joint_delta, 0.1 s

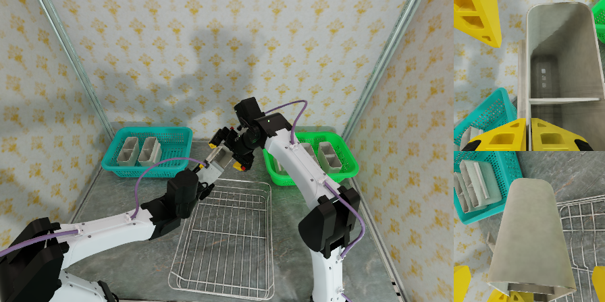R joints 28 117 126 -66 -19 56, 410 -19 265, 30 54 -79, -27 -74 -61, 93. L joints -42 86 51 20 -32 29, 370 48 242, 95 -22 -22, -31 -75 -58, 3. Camera -100 -41 810, 70 2 -72, 3 -100 0

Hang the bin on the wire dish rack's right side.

R499503505498500500459 L500500500500500500497
